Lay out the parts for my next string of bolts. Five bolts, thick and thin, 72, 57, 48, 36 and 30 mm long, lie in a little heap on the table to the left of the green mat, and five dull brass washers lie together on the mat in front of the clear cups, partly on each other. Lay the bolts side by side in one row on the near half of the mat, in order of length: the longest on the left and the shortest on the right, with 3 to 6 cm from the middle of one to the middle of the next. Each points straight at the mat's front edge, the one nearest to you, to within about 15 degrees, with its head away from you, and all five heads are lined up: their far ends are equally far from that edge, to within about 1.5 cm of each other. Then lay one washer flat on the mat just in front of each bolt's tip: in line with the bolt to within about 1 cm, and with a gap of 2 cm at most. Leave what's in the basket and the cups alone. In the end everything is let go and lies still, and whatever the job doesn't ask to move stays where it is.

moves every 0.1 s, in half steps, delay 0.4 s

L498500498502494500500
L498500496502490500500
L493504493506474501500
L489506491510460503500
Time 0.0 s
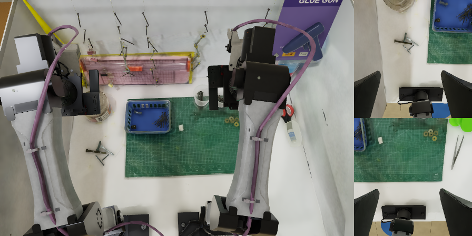C566 R535655330497589545600501504087 L438654326498589546600500505087

L486514482515444504460
L483518476519432506460
L476530471521418507461
L472540469521406509482
L466554472520398514490
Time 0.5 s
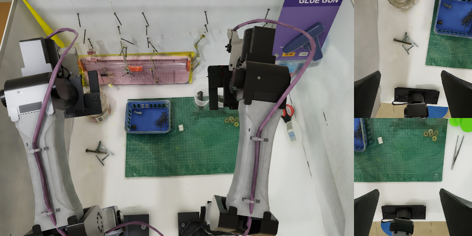C566 R535655330497589545600501504087 L438658326493589546599500517078

L461560475520394516500
L457566479521394520500
L454568484523396523500
L455570492523406523500
L455576497523414523500
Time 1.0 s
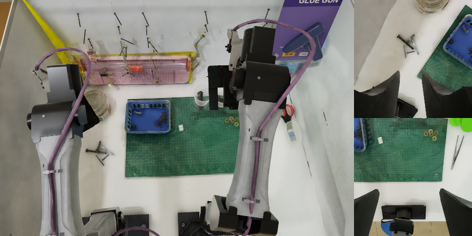C566 R535655330497589545600501504087 L435670321466584542580502560031

L458582503519430522500
L462582505517442520500
L467580508514460516500
L469580508510474513500
L472574503505486509500
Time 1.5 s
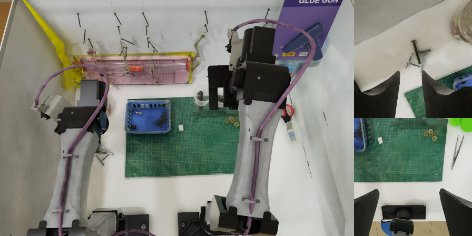C566 R535655330497589545600501504087 L430689317439578518535506594031

L474572499501492508500
L475564495499494506500
L479558493497496506500
L483546492497498506500
L487538494497498506500
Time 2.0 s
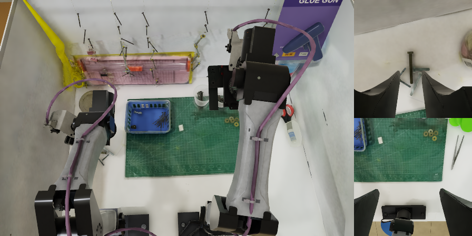C566 R535655330497589545600501504087 L426708320433573511516501599031

L487526494497498506500
L487516494497498506500
L487506496497498506500
L485500496499498506500
L486498498499498506500
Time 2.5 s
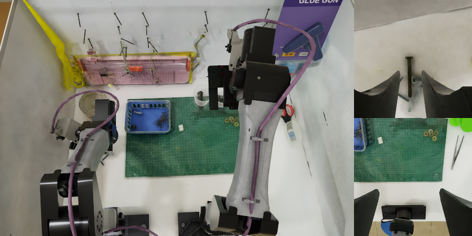C566 R535655330497589545600501504087 L425720320433573510515500599031

L488496498499498506500
L488494498499498506500
L488494498499498506500
L488496498499498506500
L492498499
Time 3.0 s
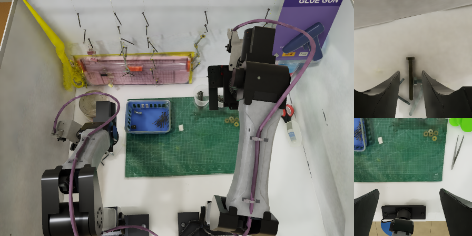C566 R535655330497589545600501504087 L425722320433573510515501599031

L496498500
hold
hold
hold
hold
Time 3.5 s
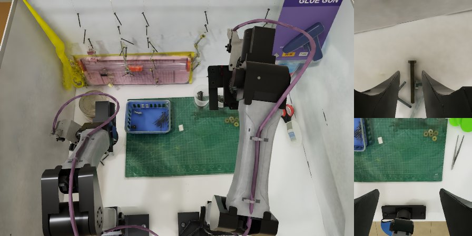C566 R535655330497589545600501504087 L423721319431571508514502599031

L502500500
L504500498
L505508495
L507516495
L507530493
L507542493
L505542491
L505534493
L505520493
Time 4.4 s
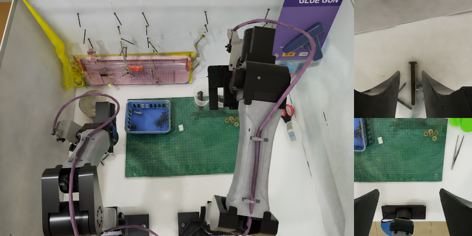C566 R535655330497589545600501504087 L423722319430571509514502599031

L509520489
L510520487495500495500
L512520486495500495500
L512520486495502495500
L512520486495502495500
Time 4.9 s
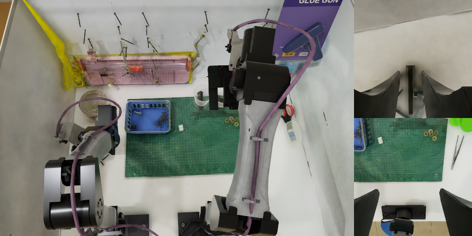C566 R535655330497589545600501504087 L422726320429569510513500599031

L510520487495502493500
L512520486495502493500
L512520486495502493500
L514520486495502493476
L514520486495502491476
L514520486495502491488
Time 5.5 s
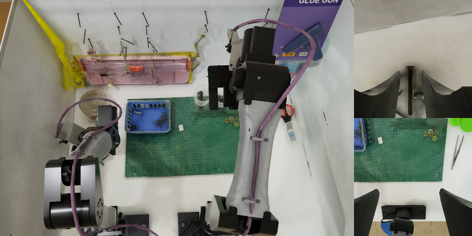C566 R535655330497589545600501504087 L422726320428568510513500599031

L514520486493502491500
L514520486493502491500
L514520486495502491500
L515520488495502491490
L514520486495502491490
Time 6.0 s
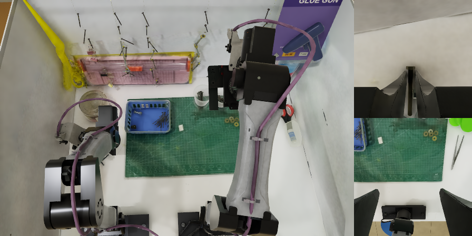C566 R535655330497589545600501504087 L422726320427568510513499599012

L514520486493502491490
L514520486495502491490
L514520486495502491490
L514520486493502491490
L514520486493502491490
L514520486495502491490
L514502498499502492490
L513488506505502491490
L511464509505502491490
L513440508505502491490
L520438518509512493490
L525440535516522498490
L544454529510548499490
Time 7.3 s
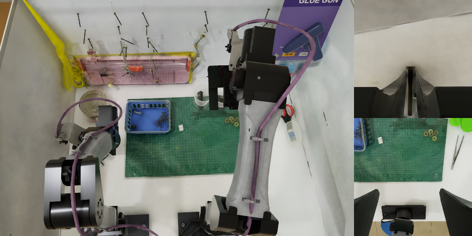C566 R535655330497589545600501504087 L422726319428569509513501599012

L563468518502568500490
L582478512498592500490
L594484513496606500490
L604484513494618503490
L610486513495624505490
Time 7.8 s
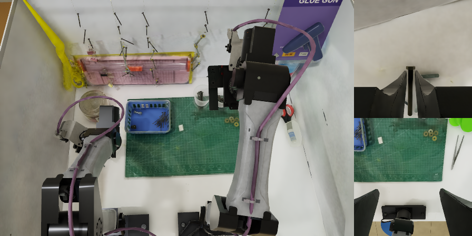C566 R535655330497589545600501504087 L428721319432571519527500596012

L608490513495622505490
L604490511497616504490
L590494511497600504490
L578496509500584502490
L555504507502558500490
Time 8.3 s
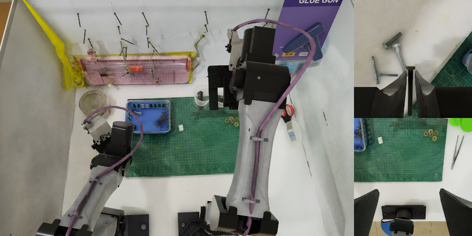C566 R535655330497589545600501504087 L446720321460571557581499559012

L539512507504538500490
L527516507504524498490
L519522504502516498490
L514516502504510498490
L513508504504508498490
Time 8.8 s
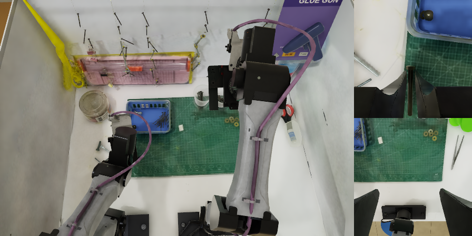C566 R535655330497589545600501504087 L458722322491573568599501512012

L510504501500506498490
L510504497498506498490
L509504495498506498490
L509504495498506498490
L509504495498506498490
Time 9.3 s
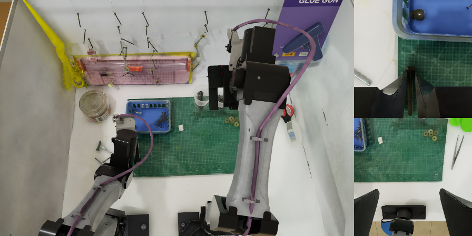C566 R535655330497589545600501504087 L460726323495571570600501506012

L509504495498506498490
L509504495
L507504495
L507504495
L507502495498504498514
L507502495498504498514
L508500497500502498512
L506500497
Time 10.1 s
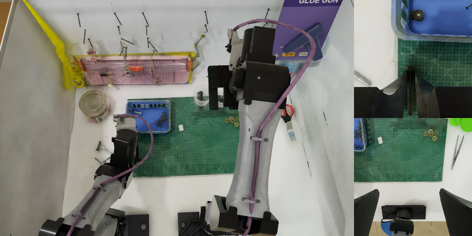C566 R535655330497589545600501504087 L460726323495571570600501505012

L509480505503502496500
L508458515509502495500
L508438517509500495500
L505418524512498497500
L490422533510482497500
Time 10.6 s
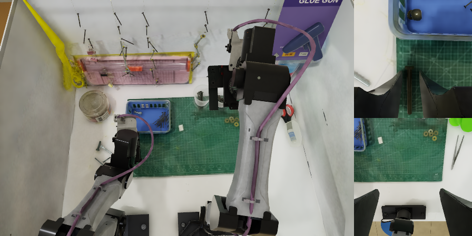C566 R535655330497589545600501504087 L461726323496571570600501504024

L473430540508466497500
L440448536495434495500
L409460531487406496500
L388458538487384492500
L379456545493372491500
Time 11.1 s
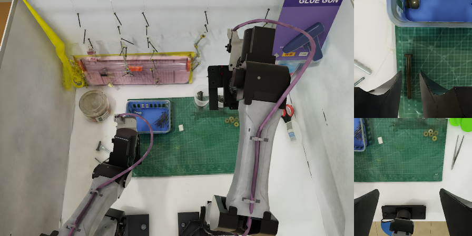C566 R535655330497589545600501504087 L461723319497577564600501503025

L389456550501382492500
L401460548507396493500
L430472541512426499500
L450484536516452502500
L469490526515472506500
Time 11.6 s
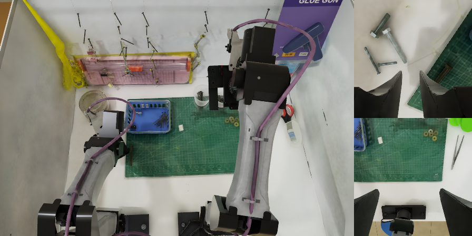C566 R535655330497589545600501504087 L446723317473591532582505556025

L473492524515482508500
L476490517511486509500
L477490511507488509500
L475488511507488509500
L475488511507490509500
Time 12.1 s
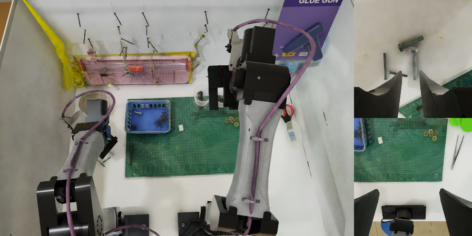C566 R535655330497589545600501504087 L438723320468593520558502581025

L475488511507490509500
L475486511507490509500
L479488511507492509500
L483488510505494507500
L489490507505496505500
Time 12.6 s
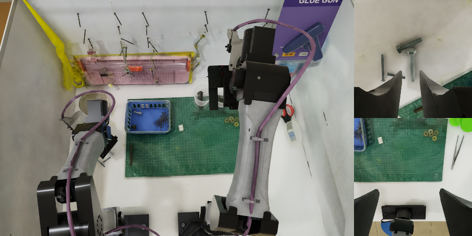C566 R535655330497589545600501504087 L438724320468593521557501582025

L493490507
L497492506
L499492508
L501492508
L501492508
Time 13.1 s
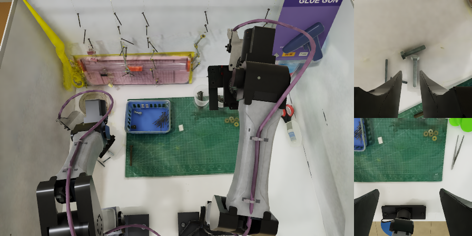C566 R535655330497589545600501504087 L435723321464591520553502584025

L501492508
L501492506
L501494506
L501494506
L500496504
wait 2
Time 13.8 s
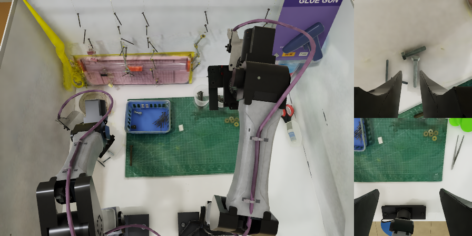C566 R535655330497589545600501504087 L435723321463591521553502585025

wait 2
L502504500
L504508500500502498500
L504516500
L505526495498504498500
L506536487494504499500
L507546477490504497500
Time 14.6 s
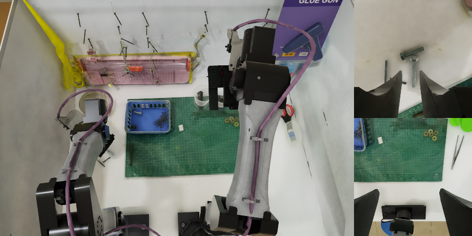C566 R535655330497589545600501504087 L435722322463590522553501585025

L508552469486504498500
L510554465483504496500
L510546467483504496500
L510540467483504496500
L510538467486504498500
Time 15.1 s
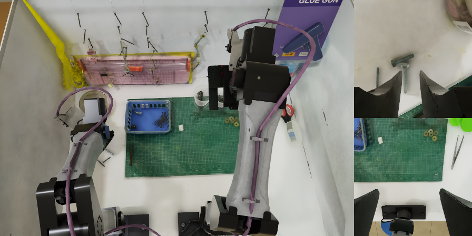C566 R535655330497589545600501504087 L434722326462588528553496585025

L510536469486504498500
L508536467483504496500
L508534469486502498500
L509528473488504498500
L506518483492502497500
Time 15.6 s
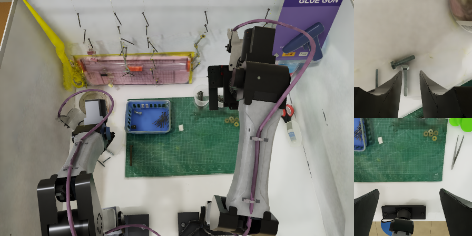C566 R535655330497589545600501504087 L434724325462588528553496585025

L503508494
L503506496
L503506496496502499481
L503506496498502498481
L503506494496502499491
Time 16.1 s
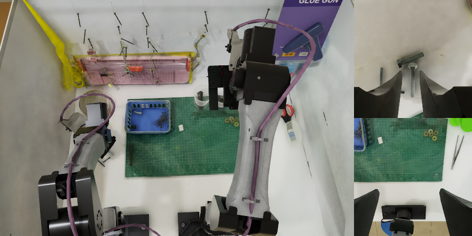C566 R535655330497589545600501504087 L435727322463590523553500585025

L501506492
L501506494
L501506494
L501490506502500500490
L500472516506500501490
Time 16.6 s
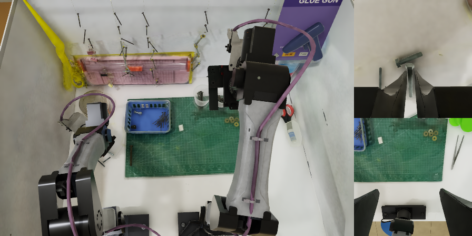C566 R535655330497589545600501504087 L435727322463590524554499584011

L500452518508502501490
L498432520508500501491
L517432526512516501491
L536438534516530500491
L578454527510560499490
L607466519505582495491
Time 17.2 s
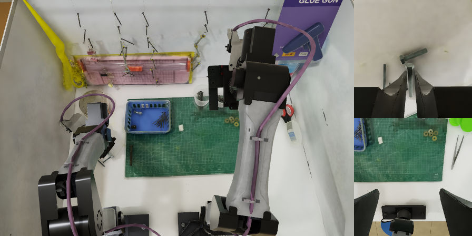C566 R535655330497589545600501504087 L435727319464591519554504584011

L629470518505600495491
L637476513503610496491
L625486513503600496491
L608492511503588496490
L570504512503558496491
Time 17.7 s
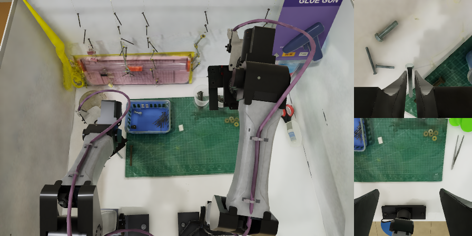C566 R535655330497589545600501504087 L448722321473592529579504562011

L542516511503536496491
L519522508504518498491
L512526501502510498491
L510520501502506498491
L508512503
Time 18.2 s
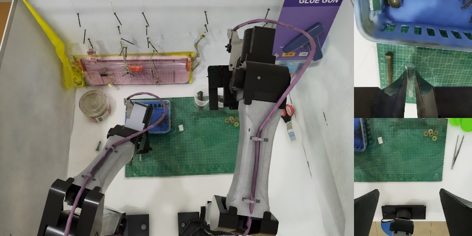C566 R535655330497589545600501504087 L469723322495593537600502509011

L509504505
L506504501
L506504499
L506504499
L506504499
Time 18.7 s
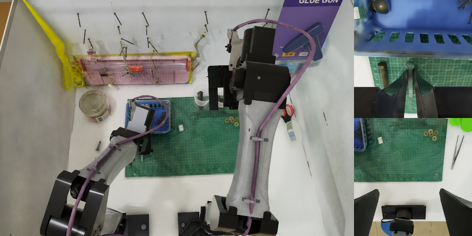C566 R535655330497589545600501504087 L470727322497593538600502504011

L506504499
L506504497
L506504497
L506504497500500498516
L506502497500500498516
L506500497500500498513
